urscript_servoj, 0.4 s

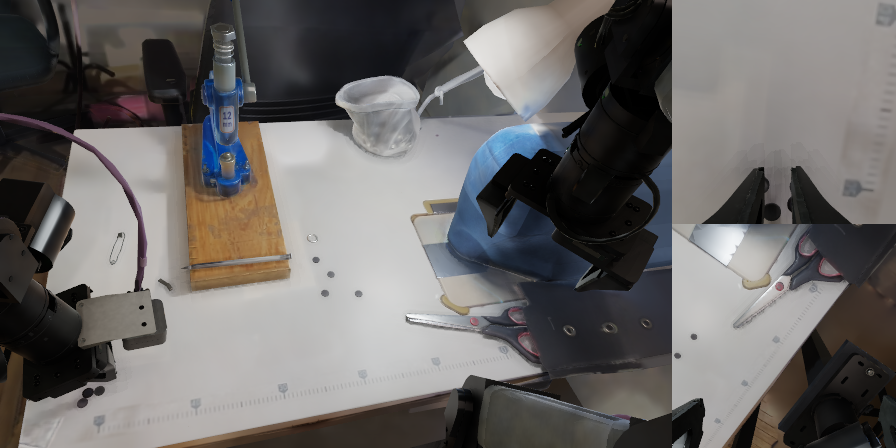R joints -25 61 69 -91 4 29, 136 -306 228, 8 -11 -99, -81 -58 1, 89. L joints -16 81 33 -36 16 67, 194 128 30, 3 -29 -96, -99 -12 1, 13. Camera -78 7 563, 62 -27 -74, -25 -96 14
servoj([-0.4331, 1.0668, 1.1974, -1.5855, 0.0722, 0.5112]) # right
rq_move(2) # right
servoj([-0.2744, 1.4178, 0.5808, -0.6252, 0.2798, 1.1612]) # left
rq_move(218) # left

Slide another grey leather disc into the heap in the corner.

rq_move(0) # right
servoj([-0.2815, 1.4033, 0.5856, -0.6348, 0.2790, 1.1399]) # left
rq_move(214) # left
